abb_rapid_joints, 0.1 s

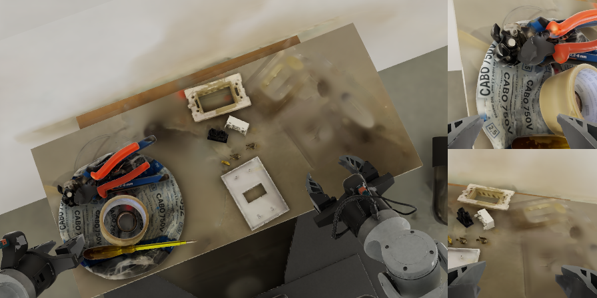R joints -137 -75 87 -107 8 3 -2, 261 -213 140, 81 11 -58, 15 -99 3, 60. L joints 58 -21 -1 -86 -90 4 -8, 319 268 98, 40 -45 -80, -20 -89 40, 59. Camera 119 40 1276, 21 -8 -97, -36 -93 0
T_ROB_R: MoveAbsJ [-137.3,-75.4,87.4,-107.4,8.0,2.9,-1.7], vmax, fine, tool0;
T_ROB_R: g_MoveTo 60.5;
T_ROB_L: MoveAbsJ [58.5,-21.5,-0.6,-85.7,-90.2,4.1,-8.2], vmax, fine, tool0;
T_ROB_L: g_MoveTo 58.6;

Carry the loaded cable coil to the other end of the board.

T_ROB_R: g_MoveTo 60.0;
T_ROB_L: MoveAbsJ [59.2,-22.1,-1.3,-83.6,-94.0,4.0,-8.8], vmax, fine, tool0;
T_ROB_L: g_MoveTo 59.8;
